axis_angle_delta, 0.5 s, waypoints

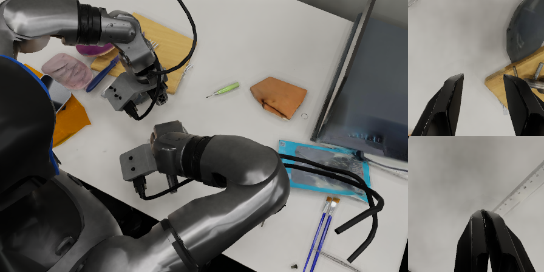R 183 -44 56, -5 1 -100, 62 79 -2, 3. L 291 90 55, 8 -2 -100, 33 94 1, 37. Camera 68 -202 756, 28 21 -94, 60 -80 0

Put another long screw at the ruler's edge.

right position: -1.1 2.8 -0.6; rotation: 0.01 -0.06 1.00 22.7; gripper: 0.0
left position: 1.4 1.7 0.2; rotation: -0.02 -0.13 0.99 11.1; gripper: 3.7
